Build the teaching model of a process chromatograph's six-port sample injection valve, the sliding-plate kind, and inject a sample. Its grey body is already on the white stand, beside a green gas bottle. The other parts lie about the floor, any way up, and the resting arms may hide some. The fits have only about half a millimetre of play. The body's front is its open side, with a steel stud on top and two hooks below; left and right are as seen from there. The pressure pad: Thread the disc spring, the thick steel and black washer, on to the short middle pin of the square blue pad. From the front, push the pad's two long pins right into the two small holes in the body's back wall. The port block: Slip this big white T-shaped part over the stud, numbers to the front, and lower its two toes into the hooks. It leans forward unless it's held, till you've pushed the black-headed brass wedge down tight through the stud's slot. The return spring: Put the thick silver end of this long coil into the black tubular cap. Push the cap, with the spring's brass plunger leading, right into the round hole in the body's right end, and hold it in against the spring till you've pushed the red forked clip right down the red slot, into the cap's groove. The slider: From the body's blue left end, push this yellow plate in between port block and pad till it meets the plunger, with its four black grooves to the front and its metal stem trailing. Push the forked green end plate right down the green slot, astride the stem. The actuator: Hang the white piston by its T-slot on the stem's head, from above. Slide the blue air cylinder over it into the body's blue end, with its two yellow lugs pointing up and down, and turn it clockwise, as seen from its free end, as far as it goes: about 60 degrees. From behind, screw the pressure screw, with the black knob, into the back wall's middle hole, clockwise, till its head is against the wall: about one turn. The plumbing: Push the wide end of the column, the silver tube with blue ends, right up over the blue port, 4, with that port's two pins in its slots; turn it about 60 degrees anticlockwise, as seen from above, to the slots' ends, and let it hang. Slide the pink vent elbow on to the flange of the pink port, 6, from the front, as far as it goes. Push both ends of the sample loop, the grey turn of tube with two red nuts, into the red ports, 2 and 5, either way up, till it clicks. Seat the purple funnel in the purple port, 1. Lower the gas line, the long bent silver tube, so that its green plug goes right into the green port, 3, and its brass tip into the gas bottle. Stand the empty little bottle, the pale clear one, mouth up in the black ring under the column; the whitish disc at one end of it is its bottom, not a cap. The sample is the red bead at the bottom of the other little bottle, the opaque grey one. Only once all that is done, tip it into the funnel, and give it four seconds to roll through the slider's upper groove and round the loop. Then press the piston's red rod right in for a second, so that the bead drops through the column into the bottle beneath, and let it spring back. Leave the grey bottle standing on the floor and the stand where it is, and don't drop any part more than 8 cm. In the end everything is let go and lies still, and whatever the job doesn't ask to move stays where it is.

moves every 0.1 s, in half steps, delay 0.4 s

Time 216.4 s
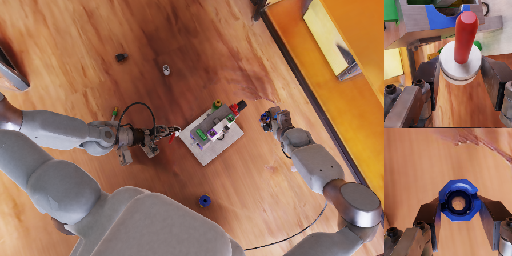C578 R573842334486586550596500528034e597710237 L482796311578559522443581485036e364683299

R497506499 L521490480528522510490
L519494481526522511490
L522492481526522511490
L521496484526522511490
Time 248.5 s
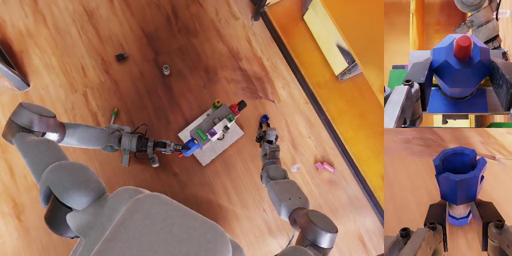C578 R574854335502550587600499498022e580741220 L495802294599501488499600500046e379721298

L505500504
L505500504
L505500504
L505500504
L505500504
L505500504
L505500504
L505500504
L505500504
L505500504
L501500502
L497500499
L495500498
L493500495
L494500497
L496500497
hold
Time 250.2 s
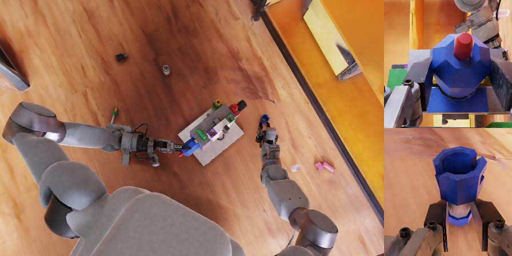C578 R574854335502550587600499498022e580741220 L495802295599501488499600500046e380721298

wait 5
L501500502
L503500505
L505498504
L506498506
L506498503
L507498501
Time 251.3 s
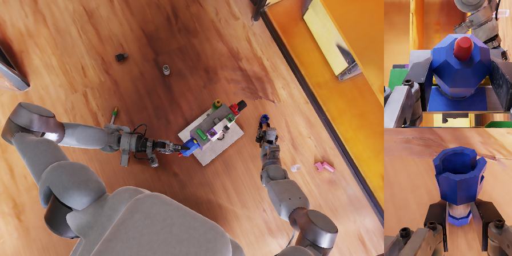C578 R574854335502550587600499498022e580741220 L494802294599501488499600500046e379720298

L505500502
L505502502
L505504504
L504504507
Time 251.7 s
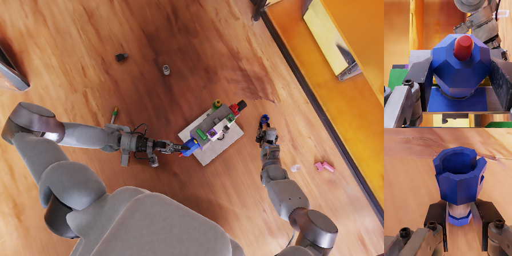C578 R574854335502550587600499498022e580741220 L494802294599501488499600500046e379720298

L507502508
L507500508
L507500508
L506500506
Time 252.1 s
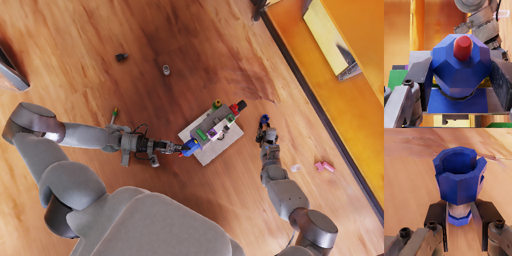C578 R574854335502550587600499498022e580741220 L495802294599501488499600500046e379721298

L505500504
L505500504
L505500504
L505500504
L505500504
L505500504
L505500504
L505500504
L505500504
L505500504
L505500504
L501500502
L497500499
L495500498
L493500495
L494500497
L496500497
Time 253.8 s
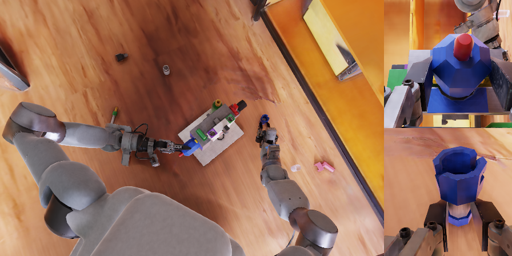C578 R574854335502550587600499498022e580741220 L495802295599501487499600500046e380721298

hold
hold
hold
hold
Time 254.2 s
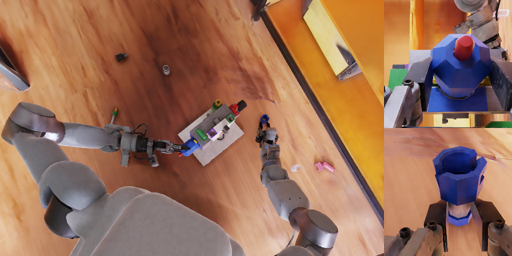C578 R574854335502550587600499498022e580741220 L494802294599501488499600500046e379720298

hold
L501498502
L505498504
L507498508
L509498509
L509498509
L509498509
L510500510
L510500510
L507498510
L507498508
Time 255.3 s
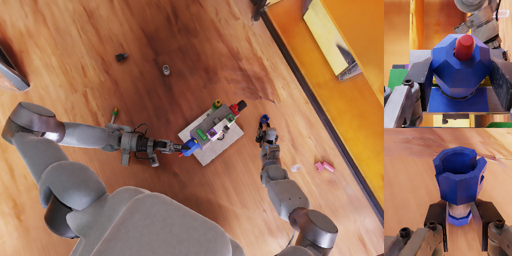C578 R574854335502550587600499498022e580741220 L495802295599501487499600500046e379720298

L507498508
L506498506
L506498506
L502500504
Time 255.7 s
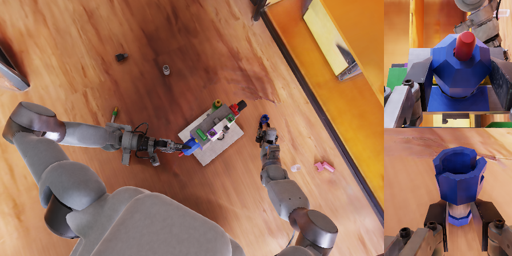C578 R574854335502550587600499498022e580741220 L495802295599501487499600500046e380720298

hold
hold
hold
hold
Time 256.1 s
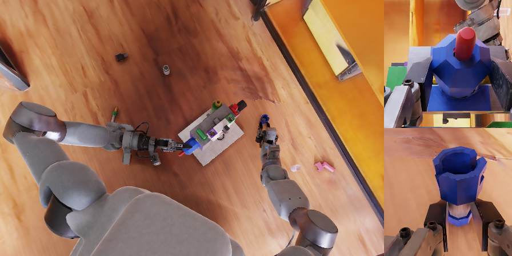C578 R574854335502550587600499498022e580741220 L496802296599501488499600500046e380721298

L504500503
L507500505
L508500507500498500490
L506500506
L505500504
L505500504
L505500504
L505500504
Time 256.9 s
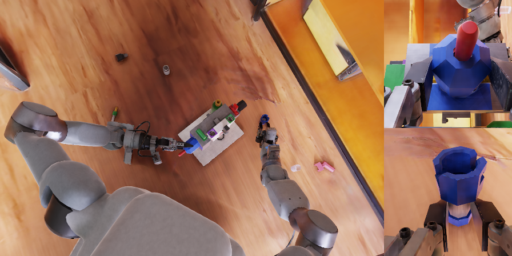C578 R574854335502550587600499498022e580741220 L497802297599501488499600500046e380721299

L505500504
L505500504
L505500504
L505500504
L505500504
L505500504
L505500504
L505500504
L505500504
L505500504
L505500504
L505500504507500505490
L504502503514500513490
L504502503518498515490
L504502503517498514490
L504502503520500516490
L502502504525500521490
L504502503526498522490
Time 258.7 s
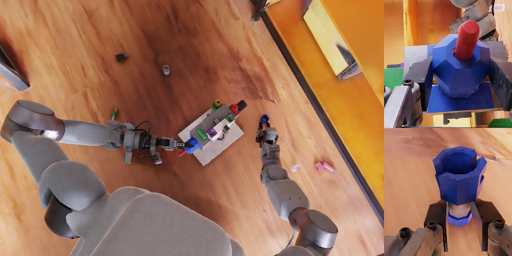C578 R574854335502550587600499498022e580741220 L497802297599507488494600506046e378718299

L504502503526498522490
L502502504528500521490
L502502504528500521490
L502502504526498522490
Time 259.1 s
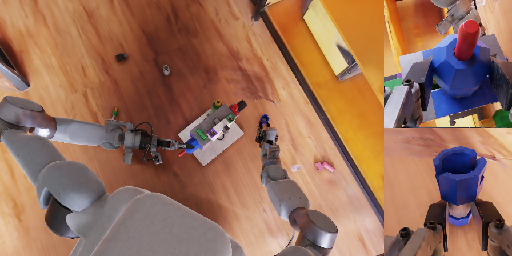C578 R574854335502550587600499498022e580741220 L497803297597521491481596522046e374711300

L502502504526498522490
L502502504529498523490
L502502504529498523490
L502502504526498522490
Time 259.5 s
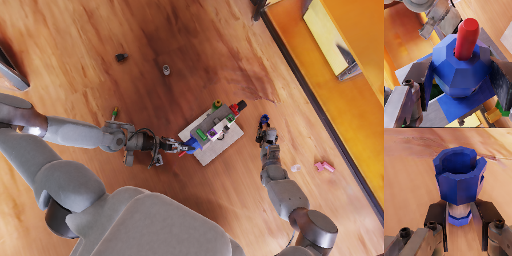C578 R574854335502550587600499498022e580741220 L497803297593537496467585540046e370704299

L500500504525498521490
L500500504525498521490
L500500504524500519490
L500498504519500515490e500512496
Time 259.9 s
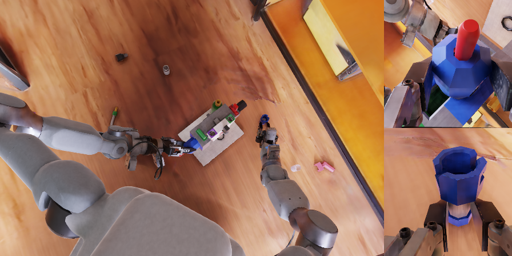C578 R574854335502550587600499498022e580741220 L497804298585552506454569556046e369700299

L500498504515498510490e499512494
L500498504515498510490
L500500504515500510490
L501500502508500507490
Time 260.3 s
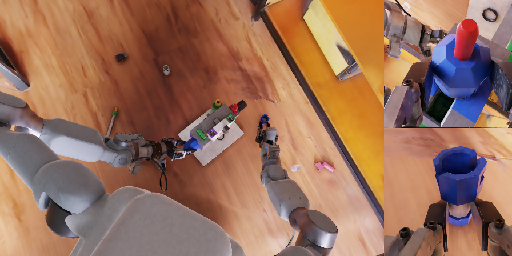C578 R574854335502550587600499498022e580741220 L496805298577562516445551567046e369701300

hold
hold
hold
hold
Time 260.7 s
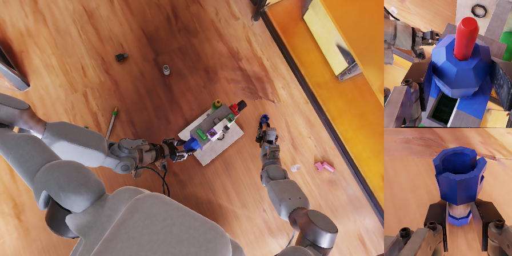C578 R574854335502550587600499498022e580741220 L496805298572566522441540570047e370703299

L501498502502500499514
L501500502502500499512
L500500500500500500510
hold
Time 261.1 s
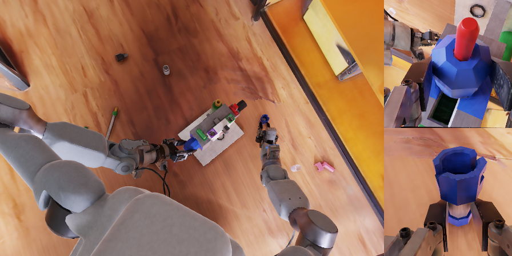C578 R574854335502550587600499498022e580741220 L496805298571566523441539571047e370703299

hold
hold
hold
hold
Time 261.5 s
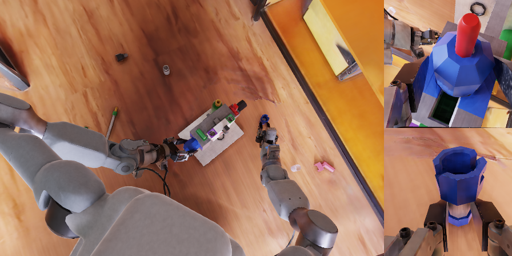C578 R574854335502550587600499498022e580741220 L497805299572566523441539571058e370703299

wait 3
L489492497
L481482494
L462472500498496496500
L447466506497492495500
L448478510497490499500
L459492525495486496489
L460502544493482490489
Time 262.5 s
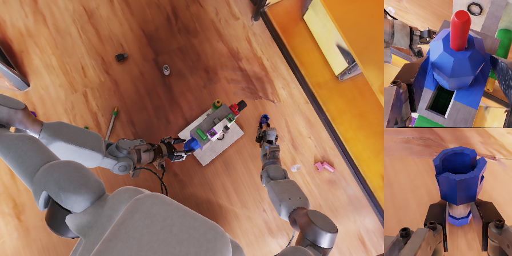C578 R574854335502550587600499498022e580741220 L494802299572566524441539570058e368700298

L451512561493478495492
L453514564494478494500
L456514561495478491500
L453518560494478494500
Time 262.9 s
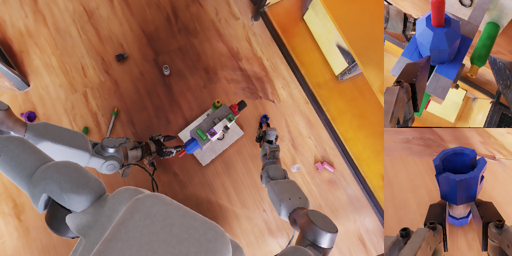C578 R574854335502550587600499498022e580741220 L484798303572563528437545563052e363691295

L455520559495478496500
L457522562494476494500
L460522556494478494500
L462524555494478494500
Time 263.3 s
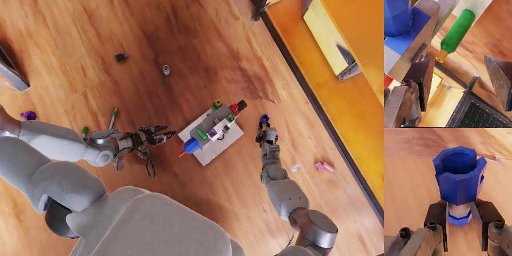C578 R574854335502550587600499498022e580741220 L475800315571561536430552549047e361687294

L463528557493476492500
L464526551494480494500
L464528551494478494500e498520492
L464530556493476492500e500526491
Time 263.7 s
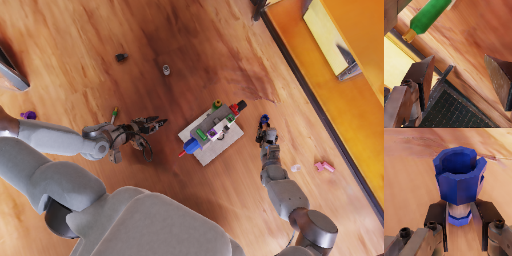C578 R574854335502550587600499498022e580741220 L467804327567560545426557534047e361687293

L469528547496480493500
L466526550496478493500
L463530554493474492500
L470524546494480494500
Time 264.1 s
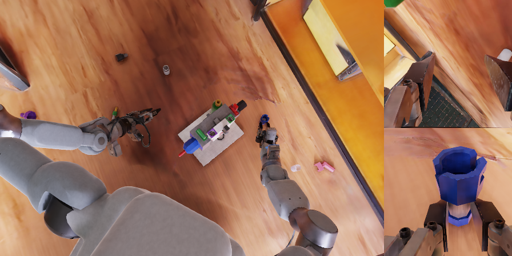C578 R574854335502550587600499498022e580741220 L460809337562559552425563518047e361690293

L470522546494478494500
L465526553493474492500
L475520541496480493500
L471520543496480493500
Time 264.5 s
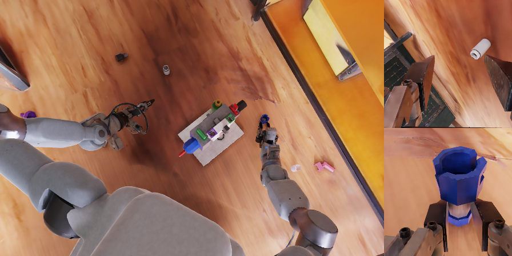C578 R574854335502550587600499499022e580741220 L453814347556558559427568502047e362695293

L464524551493474490500
L470518541494480494500e500524487
L470518541497480495500e501526486
L461526546493472492500
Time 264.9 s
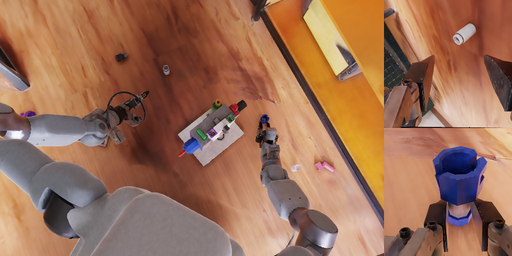C578 R574854335502550587600499499022e580741220 L447819356549558565432572487047e363699293

L469520540496480493500
L470520541496480493500
L461530546493472490500
L470520537494480494500
